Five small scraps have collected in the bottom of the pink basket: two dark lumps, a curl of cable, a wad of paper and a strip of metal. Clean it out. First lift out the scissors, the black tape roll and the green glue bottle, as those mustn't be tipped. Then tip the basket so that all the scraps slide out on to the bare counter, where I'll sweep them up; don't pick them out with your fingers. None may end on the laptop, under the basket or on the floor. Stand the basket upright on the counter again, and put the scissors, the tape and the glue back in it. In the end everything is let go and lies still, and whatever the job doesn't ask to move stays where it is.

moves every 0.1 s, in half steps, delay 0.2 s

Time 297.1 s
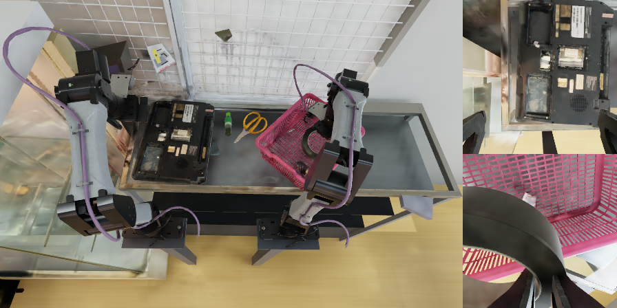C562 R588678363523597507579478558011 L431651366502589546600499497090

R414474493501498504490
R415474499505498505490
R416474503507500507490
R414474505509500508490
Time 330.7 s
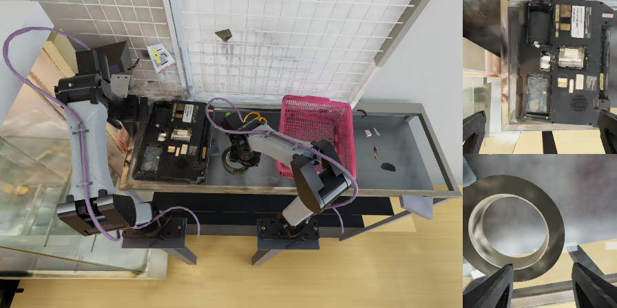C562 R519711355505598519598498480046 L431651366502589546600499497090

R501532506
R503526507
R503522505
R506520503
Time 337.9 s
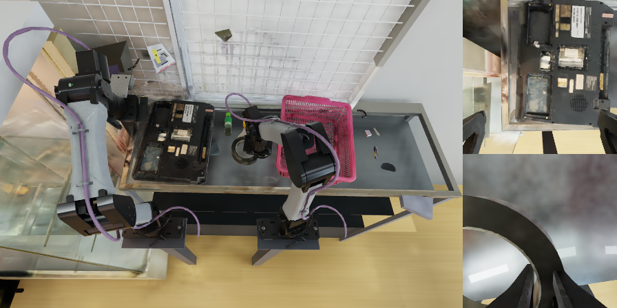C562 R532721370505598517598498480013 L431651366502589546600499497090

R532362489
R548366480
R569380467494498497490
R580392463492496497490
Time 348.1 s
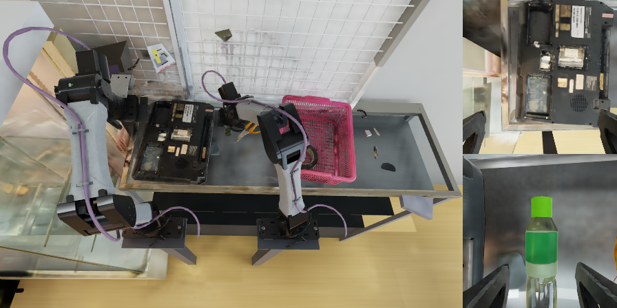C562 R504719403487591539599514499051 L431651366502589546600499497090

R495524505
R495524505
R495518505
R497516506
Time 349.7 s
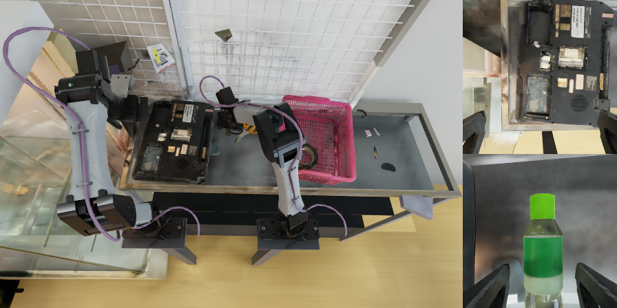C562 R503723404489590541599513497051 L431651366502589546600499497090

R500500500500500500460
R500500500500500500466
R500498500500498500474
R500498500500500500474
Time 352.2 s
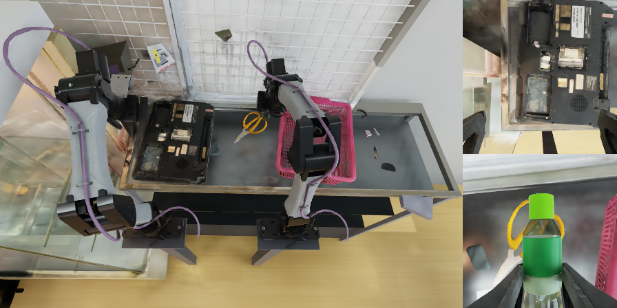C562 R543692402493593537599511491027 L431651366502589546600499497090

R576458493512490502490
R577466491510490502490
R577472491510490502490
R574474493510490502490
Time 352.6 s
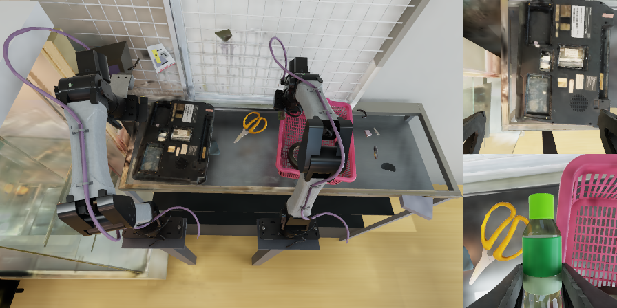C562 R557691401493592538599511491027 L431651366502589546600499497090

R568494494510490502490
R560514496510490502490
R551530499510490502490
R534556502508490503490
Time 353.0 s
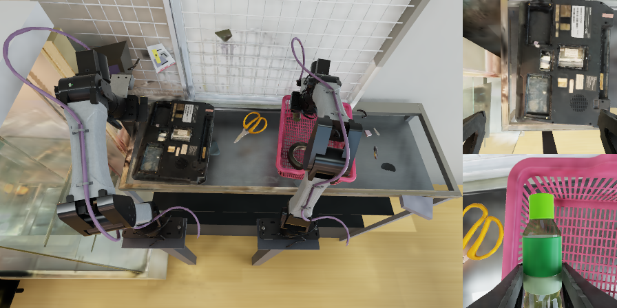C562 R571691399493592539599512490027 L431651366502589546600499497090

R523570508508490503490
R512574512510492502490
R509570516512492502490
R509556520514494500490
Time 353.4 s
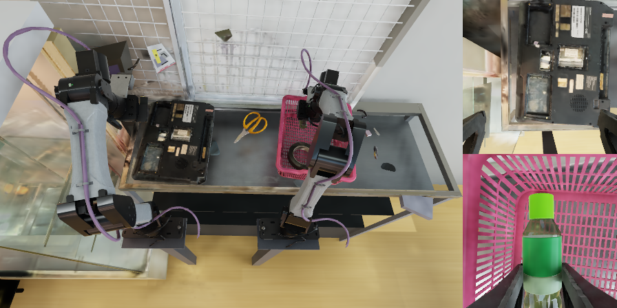C562 R576704397491593536599512492027 L431651366502589546600499497090

R508538522514496500490
R507530519514496500490
R507524517512496500490
R505522515512496502490
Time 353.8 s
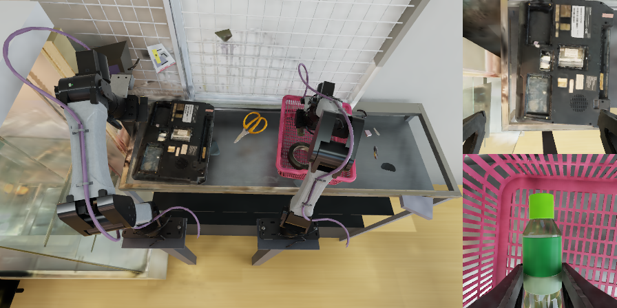C562 R577713397491593537599512493027 L431651366502589546600499497090

R504520511510496502490
R503516509510496502490
R503512509508496501490
R503510509508496501490
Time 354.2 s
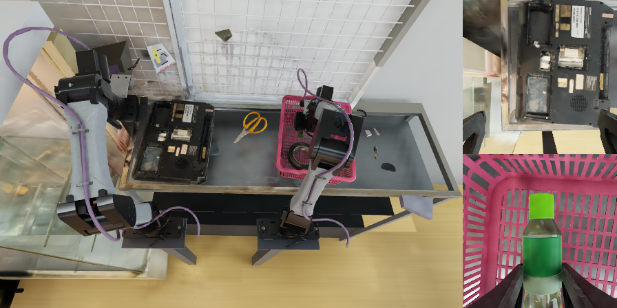C562 R578718398492592538599512493027 L431651366502589546600499497090

R503512509508496503490
R501510506508498503490
R499510504508498503490
R499504504506498503490
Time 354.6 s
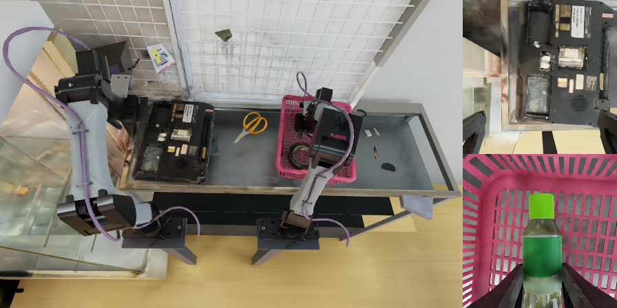C562 R578720399492592539599512493027 L431651366502589546600499497090

R499500504506496503490
R499496506506498503490
R499494506508498503490
R499494506508498503490
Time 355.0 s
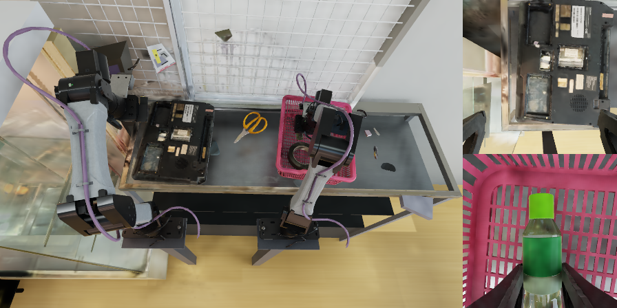C562 R578722398492592538599512493027 L431651366502589546600499497090

R499494506508498503490
R499494504506498503490
R498494502
R498494502
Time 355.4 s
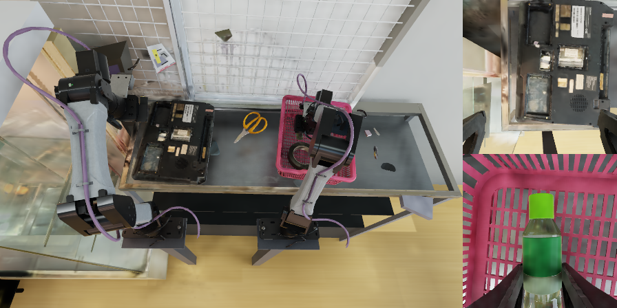C562 R578722399491591540599513494027 L431651366502589546600499497090

R498494502
R500494502
R502494502
R502494500
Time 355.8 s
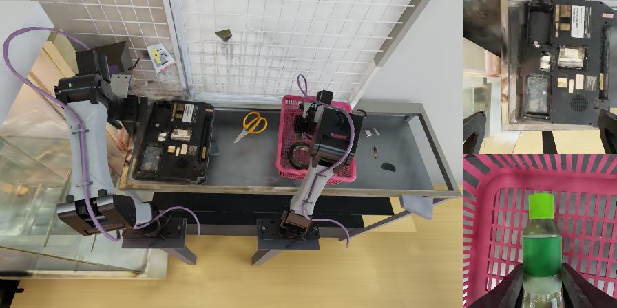C562 R578722399489591541599514494027 L431651366502589546600499497090

R502494500
R502494500
R502494500
R502494500
R500494502
R500494502
R500496500
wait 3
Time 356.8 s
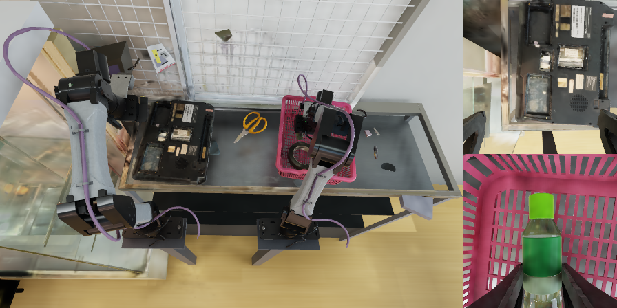C562 R578721399490590541599514495027 L431651366502589546600499497090

hold
R500502500500500500526
R500502500500500500526
R500502500500500500523
hold
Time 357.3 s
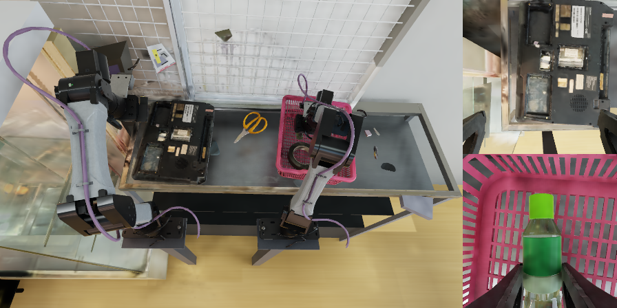C562 R578721399490590541599514495051 L431651366502589546600499497090

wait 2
R504470499
R509436497
R513396498
R514366502
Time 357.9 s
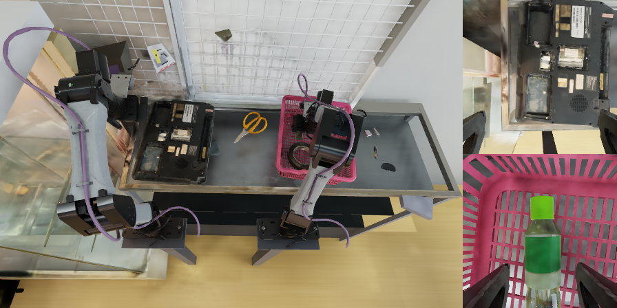C562 R578719399490591541599514494052 L431651366502589546600499497090

R502360498496504499500
R486372485489510502500
R448404483481518503500
R416430481477526504500
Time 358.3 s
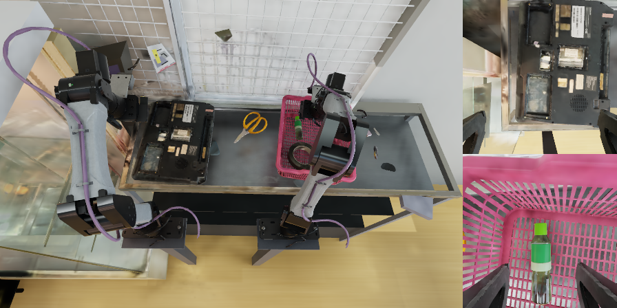C562 R581695403493588547599512494052 L431651366502589546600499497090

R397462486477528504500
R404482489477532502500
R426490491482536499500
R433492498484536497500
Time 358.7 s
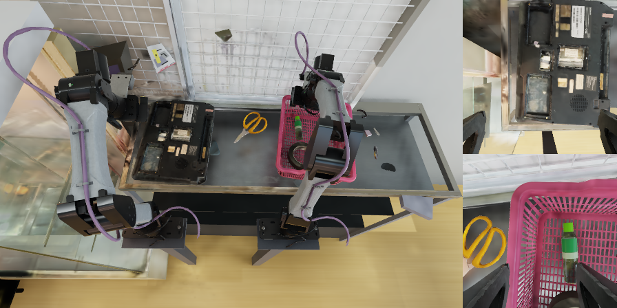C562 R565686403494591541598513487052 L431651366502589546600499497090

R432496504486536498500
R432502506486534498500
R430512508484534497500
R430518506483534495500
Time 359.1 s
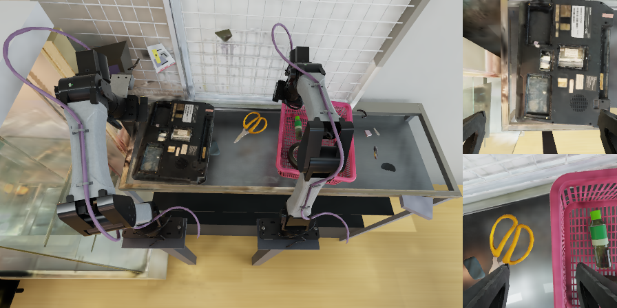C562 R551681404498592539596512475052 L431651366502589546600499497090

R432518506483534495500
R438536505483534493500
R444556504483536493500
R457568501483534493500
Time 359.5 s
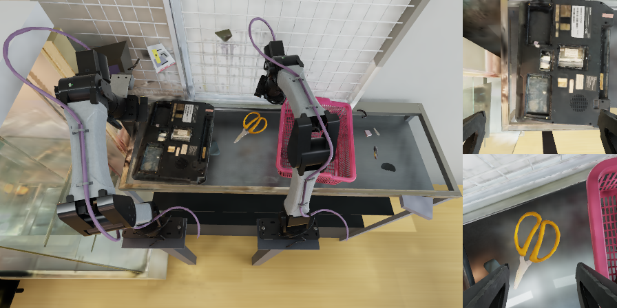C562 R537681406502593535593511465052 L431651366502589546600499497090

R475586502483532491500
R491592503487532492500
R503596505490530490500
R506608503490530490500
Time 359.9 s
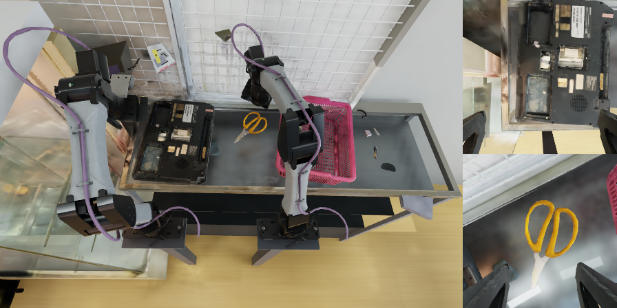C562 R530690406507596528588508453052 L431651366502589546600499497090

R505614505490528490500
R505610505491526492500
R505604505491524492500
R506592503494522491500
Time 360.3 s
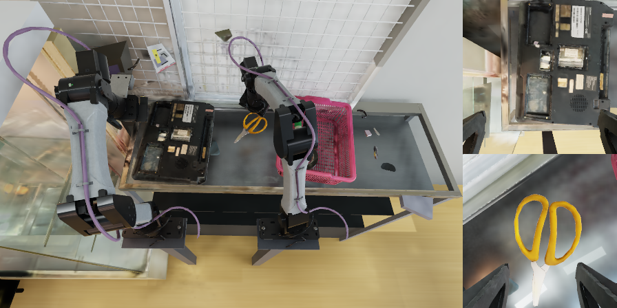C562 R530704405511597522582504443052 L431651366502589546600499497090

R506576503495518491500
R506570499495514491500
R506564499495510491500
R509560497495508491500
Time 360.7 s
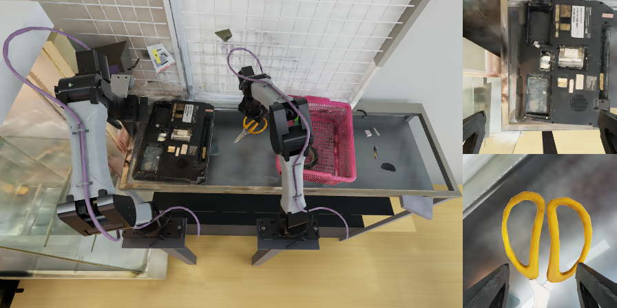C562 R530712406512597520577503437052 L431651366502589546600499497090

R507558495494504491500
R509554494494504491500
R507550495494504491500
R507550493494504491500
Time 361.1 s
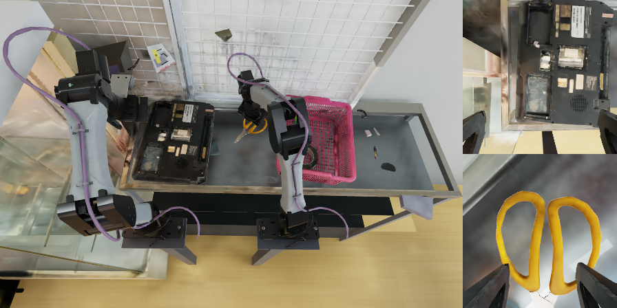C562 R530717406513597521576504435052 L431651366502589546600499497090

R510550492494504491500
R510548490492502490500
R510546490492502488500
R510540492492502488500
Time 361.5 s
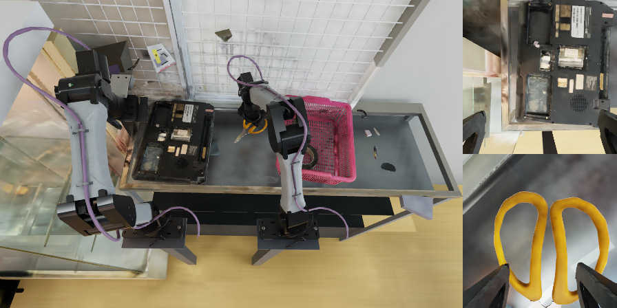C562 R530720406512597521576504435052 L431651366502589546600499497090

R510536490492502490500
R508534489492502490500
R508532489492502490500
R508532489492502490500
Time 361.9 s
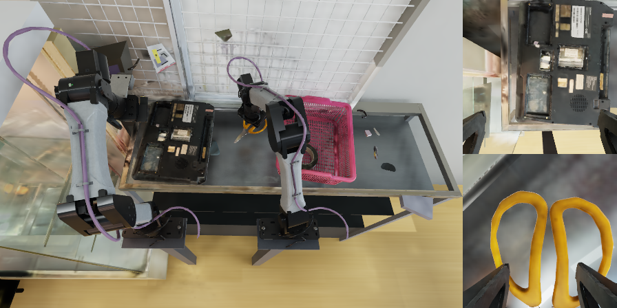C562 R530721407513597521576504435052 L431651366502589546600499497090

R508528489494502491500
R505514493497502493500
R505508495
R505508495
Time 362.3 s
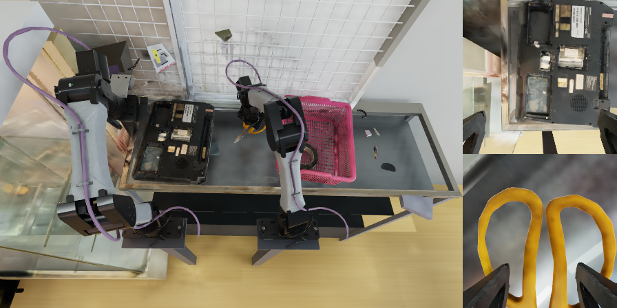C562 R530724406516597519576500435052 L431651366502589546600499497090

R505508495
R503508494
R503508494496500499460
R503508494496500499460
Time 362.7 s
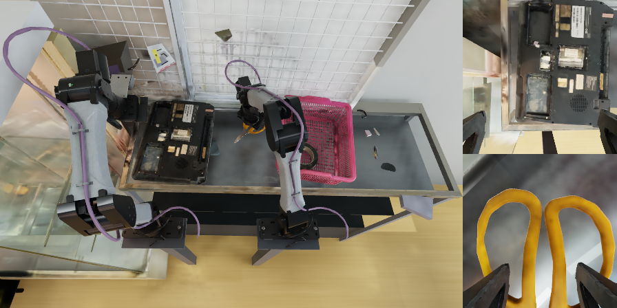C562 R530724406517597519575500434052 L431651366502589546600499497090

R501508496498500502466
R501508496498500502467
R499508496498500502467
R499508494496500501467
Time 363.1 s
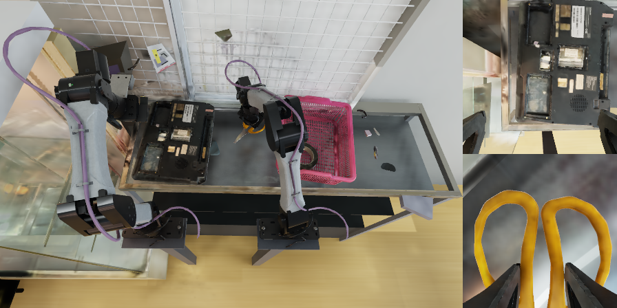C562 R531724406518597519575500434034 L431651366502589546600499497090

R499508494
R499506496
R497506495
R497506495
R497506495
R499506496
R499506496
R499506496
R496476497500498502490
R496446501
R496408499502494502490
R495370503504490503490
R495340507508484503490
R494356509509486504490
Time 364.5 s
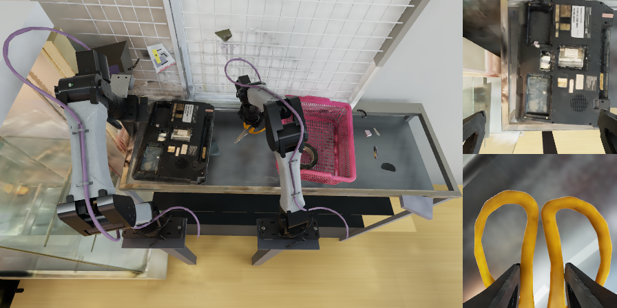C562 R531721405519597515575496435034 L431651366502589546600499497090

R495342505511482506490
R505338495509480506490
R514324490509476506490
R514348492511482506490
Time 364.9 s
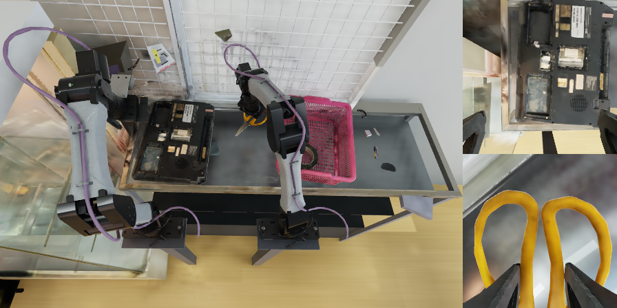C562 R530707406518597516580495440034 L431651366502589546600499497090

R536368482511482504490
R554392473509480504490
R562404472508480503490
R572418472509480504490
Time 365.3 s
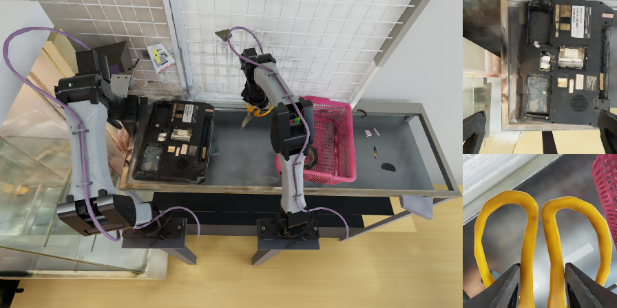C562 R535693405516597517584496446034 L431651366502589546600499497090

R574432472511478504490
R570444472511476504490
R570446482515476505490
R571446490521476506490
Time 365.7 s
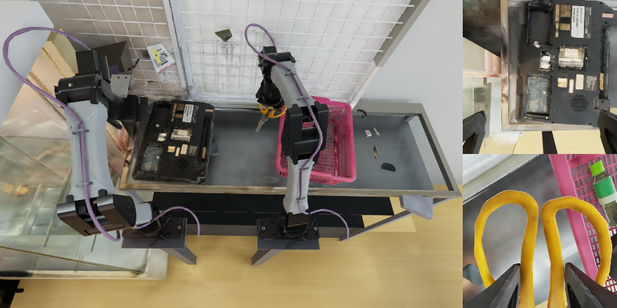C562 R548690399515598513587493451034 L431651366502589546600499497090

R567446491521476506490
R569446490522474504490
R570444494524472504490
R566448493522474502490
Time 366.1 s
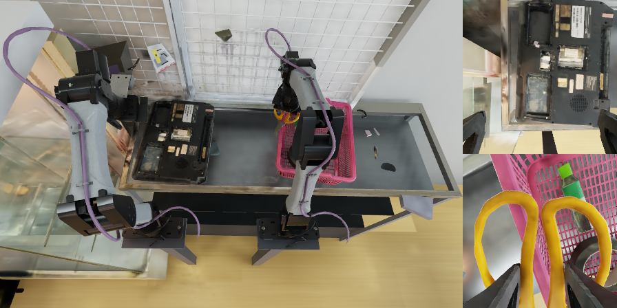C562 R562691394512598513590494456034 L431651366502589546600499497090

R568448492522474502490
R570450492522472500490
R567450491522472500490
R570450492522472500490
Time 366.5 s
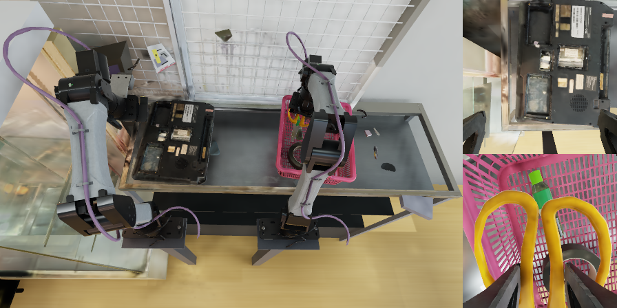C562 R574691390509599514593496463034 L431651366502589546600499497090

R570450492522472500490
R568450494523472498490
R566464493521472498490
R563476497521472498490
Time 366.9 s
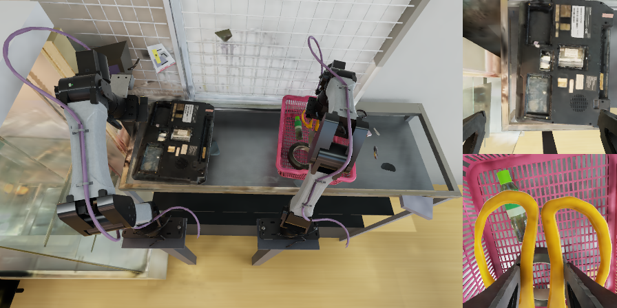C562 R588692386507599515595498470034 L431651366502589546600499497090

R559484502521472498490
R545506512519472497490
R533530522519472497490
R521544528517474497490
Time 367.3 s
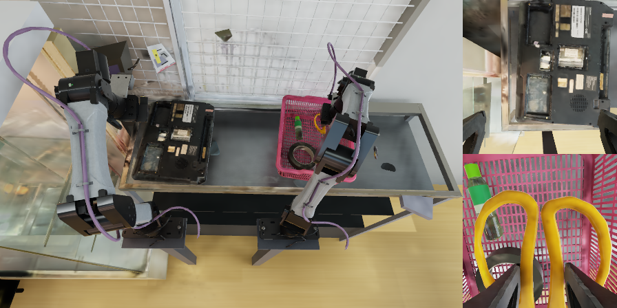C562 R599695383505598517597499477034 L431651366502589546600499497090

R512552535517478497490
R508548544519484497490
R510532544521488496490
R510528544521492496490
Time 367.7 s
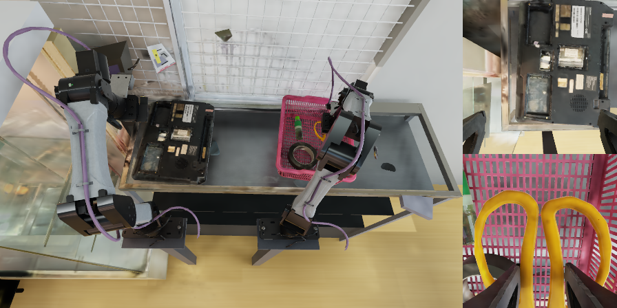C562 R600708382502599515599500486034 L431651366502589546600499497090

R508518544521494496490
R507508542521494496490
R505504540519494497490
R504498535519494497490
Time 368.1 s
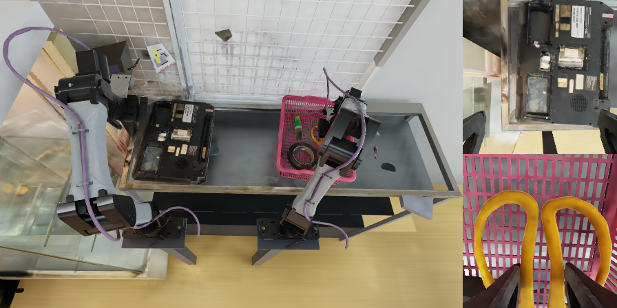C562 R601717384503599517599499487034 L431651366502589546600499497090

R504494533517494497490
R503492531516496499490
R503490531516496499490
R501488531514496499490
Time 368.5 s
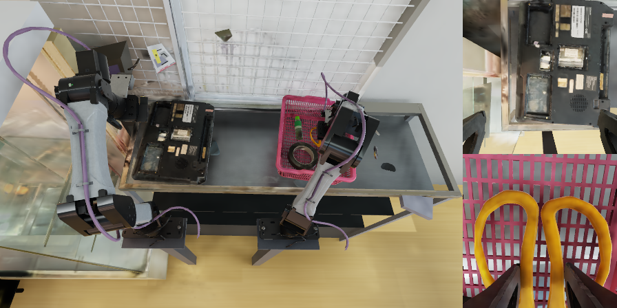C562 R602722385503598518599499487034 L431651366502589546600499497090

R499486528514496499490
R498490524512496500490
R498492522512496500490
R497494520510496500490
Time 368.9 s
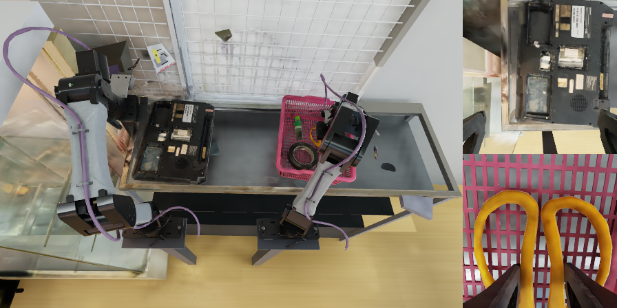C562 R602723387504598520599499488034 L431651366502589546600499497090

R495492517510496500490
R495490515508496499490
R496490513506496501490
R496488513506496501490
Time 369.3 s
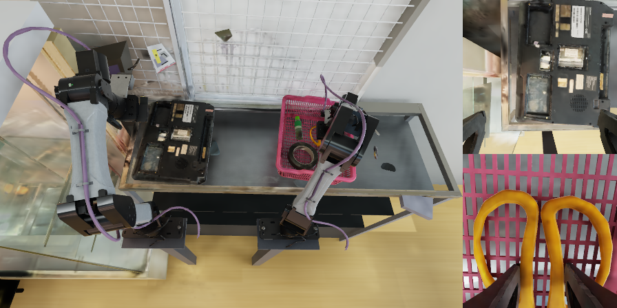C562 R602723388504598522599499488034 L431651366502589546600499497090

R496488513506496501490
R496488511506496501490
R496488511506496501490
R496488511506496501490
R498490510506498499490
R503490509
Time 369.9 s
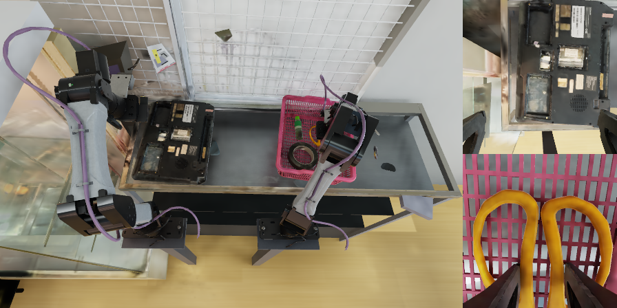C562 R602723388503597522599500489034 L431651366502589546600499497090

R503490507
R503490505
R504492503
R502492500
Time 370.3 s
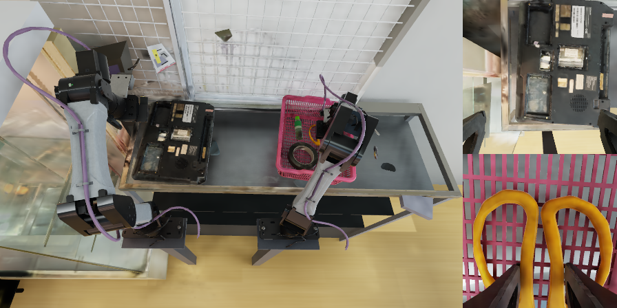C562 R602723389503597524599500489034 L431651366502589546600499497090

R502492500
R502492500
R500492500
R500492500
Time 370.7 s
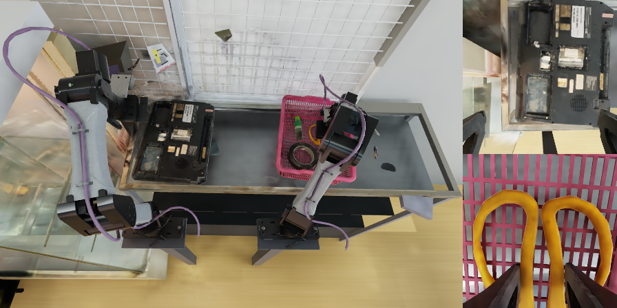C562 R602723389503597524599500489034 L431651366502589546600499497090

R502492500
R502494500
R502496500
hold
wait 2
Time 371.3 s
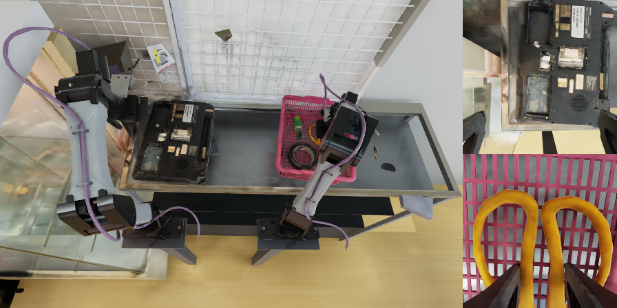C562 R602722390503597525599499489034 L431651366502589546600499497090

R500500498498500500520
R500500500498500500520
R500500500498500500518
hold
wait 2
